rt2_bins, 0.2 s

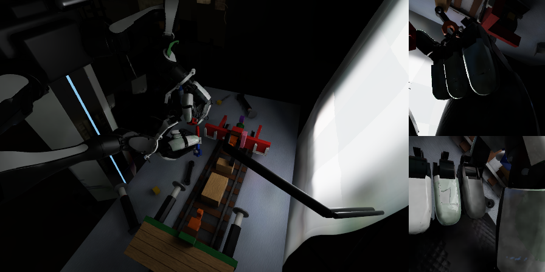R 378 68 168, 95 29 -7, 20 -42 89, 20, tips 39 92 67, 40 46 71, 23 74 8, 39 72 -5, 53 72 -17. L 336 122 209, 60 -78 -19, 57 58 -58, 22, tips 28 -97 73, 31 -48 73, 20 -74 9, 32 -73 -5, 47 -73 -20. Camera 619 -317 679, -32 60 -73, 88 47 0

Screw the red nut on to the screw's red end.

0 129 127 127 128 128 128 255 128 128 128 128 128 128 128 128 128 128 128 128 128 128 128 129 126 127 126 127 127 255 128 128 128 128 128 128 128 128 128 128 128 128 128 128 128
